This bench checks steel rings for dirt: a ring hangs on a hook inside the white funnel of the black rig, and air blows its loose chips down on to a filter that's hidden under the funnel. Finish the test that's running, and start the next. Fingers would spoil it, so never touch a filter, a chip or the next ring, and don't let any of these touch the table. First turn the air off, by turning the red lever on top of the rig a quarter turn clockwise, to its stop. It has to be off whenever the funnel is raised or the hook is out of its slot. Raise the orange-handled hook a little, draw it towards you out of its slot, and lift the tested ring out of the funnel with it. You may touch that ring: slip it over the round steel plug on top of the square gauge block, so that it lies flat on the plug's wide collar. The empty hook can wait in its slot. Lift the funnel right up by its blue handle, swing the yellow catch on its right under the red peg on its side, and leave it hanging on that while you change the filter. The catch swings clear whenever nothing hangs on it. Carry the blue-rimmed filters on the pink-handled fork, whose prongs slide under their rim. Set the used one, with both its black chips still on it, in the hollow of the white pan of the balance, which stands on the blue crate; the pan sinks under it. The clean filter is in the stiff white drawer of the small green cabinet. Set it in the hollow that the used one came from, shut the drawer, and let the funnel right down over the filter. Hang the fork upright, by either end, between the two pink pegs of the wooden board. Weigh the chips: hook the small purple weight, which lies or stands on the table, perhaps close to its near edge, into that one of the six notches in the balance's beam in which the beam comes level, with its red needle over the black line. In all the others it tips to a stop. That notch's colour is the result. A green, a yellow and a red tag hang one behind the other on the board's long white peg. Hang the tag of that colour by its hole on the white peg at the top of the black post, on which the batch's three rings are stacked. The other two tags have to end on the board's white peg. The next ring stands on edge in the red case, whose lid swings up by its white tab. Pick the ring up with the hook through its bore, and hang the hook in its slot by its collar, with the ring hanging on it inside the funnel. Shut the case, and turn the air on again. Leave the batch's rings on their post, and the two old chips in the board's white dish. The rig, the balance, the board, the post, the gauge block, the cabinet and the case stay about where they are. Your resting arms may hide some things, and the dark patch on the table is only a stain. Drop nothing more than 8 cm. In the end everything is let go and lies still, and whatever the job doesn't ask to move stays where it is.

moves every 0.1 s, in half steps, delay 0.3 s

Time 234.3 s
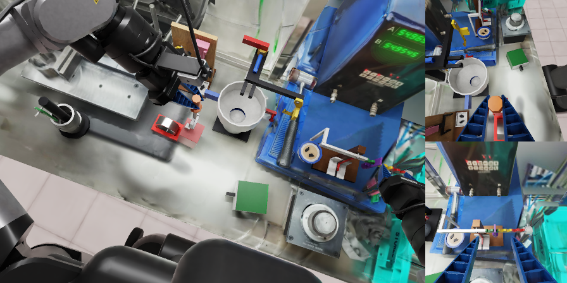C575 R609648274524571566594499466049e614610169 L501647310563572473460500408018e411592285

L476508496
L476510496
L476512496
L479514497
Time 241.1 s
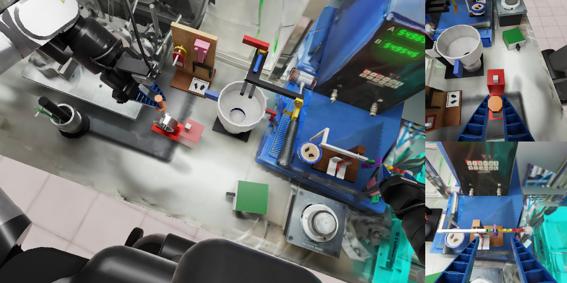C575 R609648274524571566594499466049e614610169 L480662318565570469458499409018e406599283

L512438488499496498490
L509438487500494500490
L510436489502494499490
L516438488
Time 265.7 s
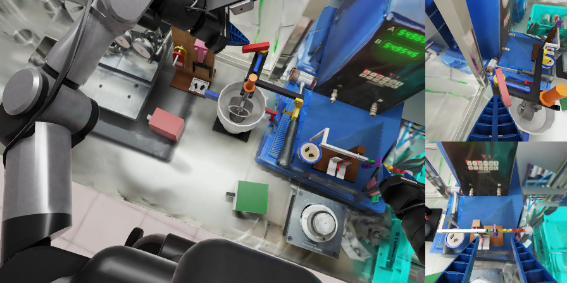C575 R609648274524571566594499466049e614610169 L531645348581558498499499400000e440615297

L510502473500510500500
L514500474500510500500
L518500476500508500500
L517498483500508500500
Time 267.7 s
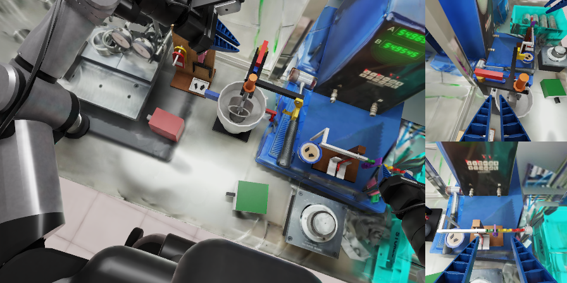C575 R609648274524571566594499466049e614610169 L520634341579560489487499401031e434608296

hold
hold
hold
hold
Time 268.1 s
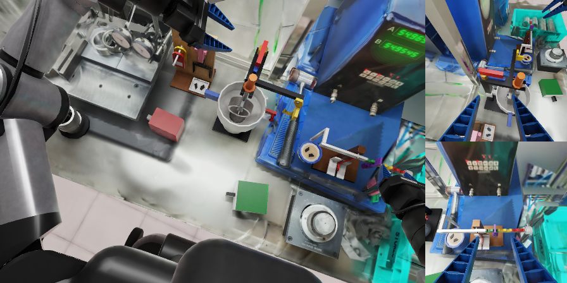C575 R609648274524571566594499466049e614610169 L519631342580559490488500401050e433605296

hold
hold
hold
hold
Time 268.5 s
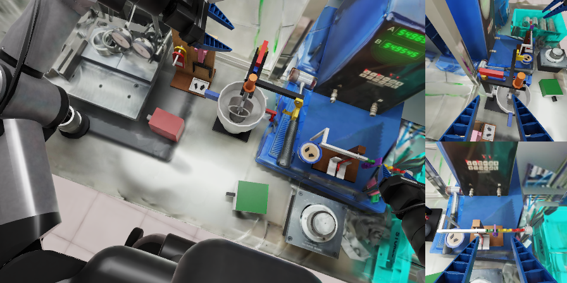C575 R609648274524571566594499466049e614610169 L519631342580559490488500401050e432605296

hold
hold
hold
hold
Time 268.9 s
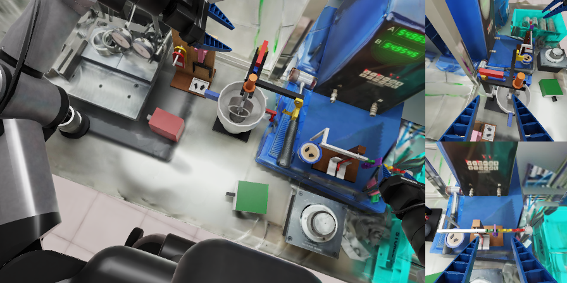C575 R609648274524571566594499466049e614610169 L519631342580559490488500401050e432605296

hold
hold
hold
hold
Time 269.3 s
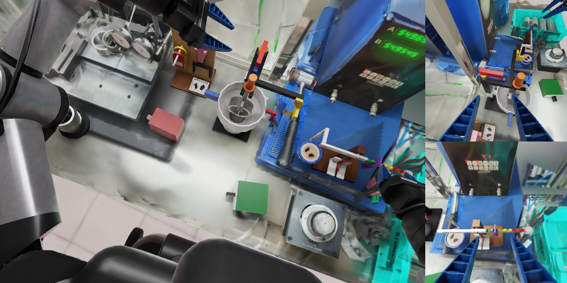C575 R609648274524571566594499466049e614610169 L519631342580559490488500401050e432605296

done
